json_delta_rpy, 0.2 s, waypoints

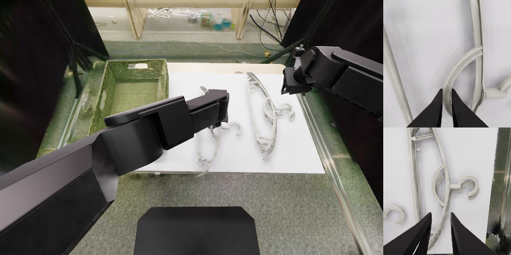R 627 -317 160, 22 -1 -98, -5 -100 0, 26. L 565 -57 23, -2 0 -100, -6 -100 0, 12. Base. Camera 216 26 620, 50 -1 -87, -1 -100 0

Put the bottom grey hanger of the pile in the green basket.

{"right": {"position": {"x": 0.0, "y": 0.1, "z": 0.0}}, "left": {"position": {"x": -6.2, "y": 0.6, "z": 22.2}, "rotation": {"roll": -0.1, "pitch": 1.2, "yaw": 0.5}, "grip": 0.00}}
